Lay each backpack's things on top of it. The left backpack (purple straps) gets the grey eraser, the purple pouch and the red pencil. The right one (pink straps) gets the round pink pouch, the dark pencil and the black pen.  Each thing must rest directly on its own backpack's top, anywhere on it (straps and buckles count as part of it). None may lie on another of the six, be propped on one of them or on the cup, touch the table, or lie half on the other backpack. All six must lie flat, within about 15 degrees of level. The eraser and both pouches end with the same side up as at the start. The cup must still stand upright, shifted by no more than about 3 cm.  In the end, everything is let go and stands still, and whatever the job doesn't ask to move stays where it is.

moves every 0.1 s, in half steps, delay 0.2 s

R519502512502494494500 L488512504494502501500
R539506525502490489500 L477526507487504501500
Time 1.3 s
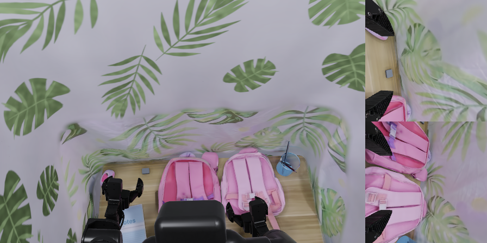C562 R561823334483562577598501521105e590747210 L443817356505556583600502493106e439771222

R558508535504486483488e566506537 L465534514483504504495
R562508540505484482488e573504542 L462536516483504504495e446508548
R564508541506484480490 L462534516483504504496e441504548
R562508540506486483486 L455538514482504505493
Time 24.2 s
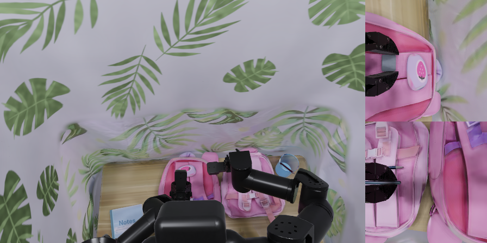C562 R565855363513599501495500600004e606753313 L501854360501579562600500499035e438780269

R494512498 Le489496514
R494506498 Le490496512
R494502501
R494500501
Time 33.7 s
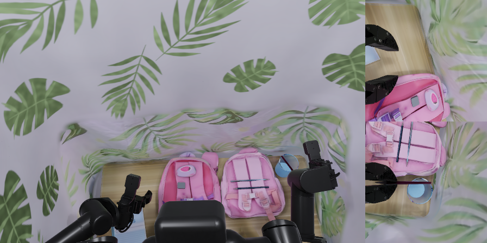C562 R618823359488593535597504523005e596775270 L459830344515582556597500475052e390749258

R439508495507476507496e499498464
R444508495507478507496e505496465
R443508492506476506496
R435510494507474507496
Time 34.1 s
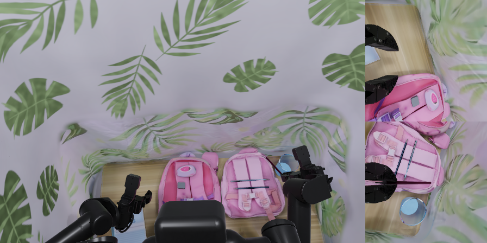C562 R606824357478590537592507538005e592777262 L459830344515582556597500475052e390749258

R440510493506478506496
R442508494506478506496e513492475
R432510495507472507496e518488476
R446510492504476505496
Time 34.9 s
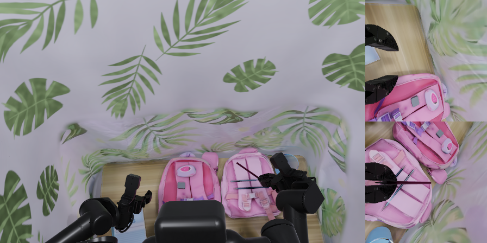C562 R579828355455583533570510571005e593775253 L459830344515582556597500475052e390749258

R438514489506472506496
R443512492506476506496
R443512492506476506496
R433512493507474507496e517494511
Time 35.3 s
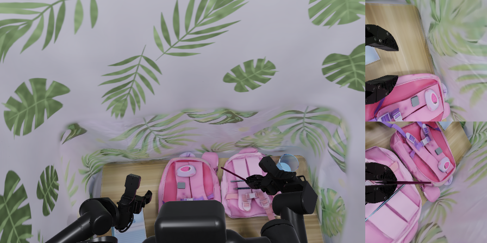C562 R567831354445579528556510582005e595774252 L459830344515582556597500475052e390749258

R441512496505478508496e519494512
R443514492504476505496
R435512494507472507496
R441508496506476506496
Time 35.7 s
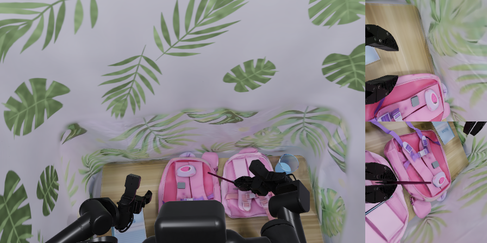C562 R554833352437574521540509591005e596774254 L459830344515582556597500475052e390749258

R443510497506476506496
R433510498507472507496
R441510496506476506496
R441512496506476506496
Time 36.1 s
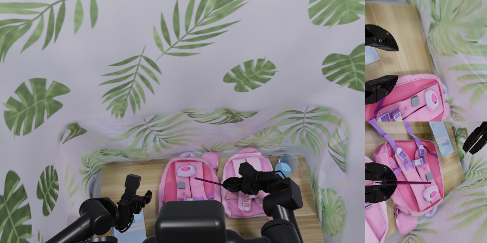C562 R543835351431571514525506597005e596775258 L459830344515582556597500475052e390749258

R437516495507472507496
R442516494505476508496
R452528498504480505496
R454538497504482505496
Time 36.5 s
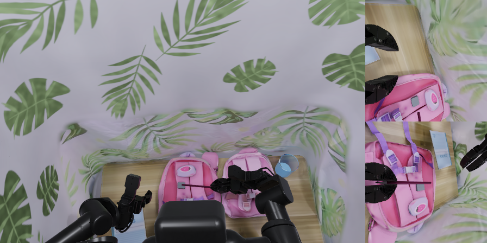C562 R530839349425566503506502600005e594776265 L459830344515582556597500475052e390749258

R467530500502488504496
R480528502502492501496e499500528
R488530504502494501496e503498525
R493530500
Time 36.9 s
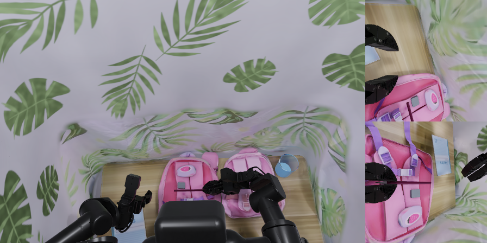C562 R524845349423564499499501600005e592777270 L459830344515582556597500475052e390749258

R496524502503496499496
R496518502
R496516502
R498514503
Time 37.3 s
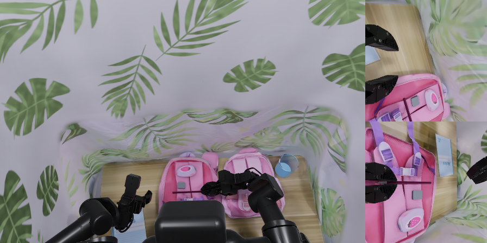C562 R523851348423564497497500600005e592777273 L459830344515582556597500475052e390749258

R498512503
R498514503
R498512503
R498506503
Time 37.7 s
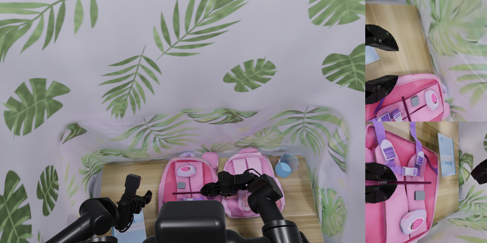C562 R523854348423564498497500600005e591777274 L459830344515582556597500475052e390749258

R498500503
hold
hold
hold
